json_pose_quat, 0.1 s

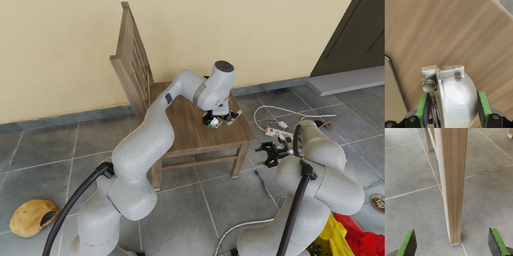R 472 -395 241, 6 87 -49, 100 -8 0, 87. L 533 -119 481, 19 1 -98, -75 65 -14, 60. Camera -103 10 1146, 66 -4 -75, -3 -100 2
{"right": {"position": [0.472, -0.395, 0.241], "rotation": [0.345, -0.633, -0.586, -0.371], "gripper": 0.087}, "left": {"position": [0.533, -0.119, 0.481], "rotation": [0.090, -0.417, 0.904, -0.037], "gripper": 0.060}}

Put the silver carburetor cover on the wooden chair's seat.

{"right": {"gripper": 0.088}, "left": {"position": [0.530, -0.116, 0.484], "rotation": [0.089, -0.398, 0.912, -0.039], "gripper": 0.019}}
